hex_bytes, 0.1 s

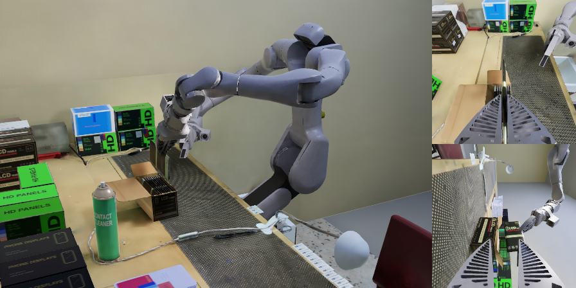R -133 690 1831, -9 0 -100, 0 -100 0, 52. L -187 602 1585, -33 77 55, 88 4 47, 8. Camera 829, 0 34 94, 100 0 0

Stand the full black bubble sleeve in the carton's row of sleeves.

7E18127F87F77FC7FCA187DF7787F381081E802FB8
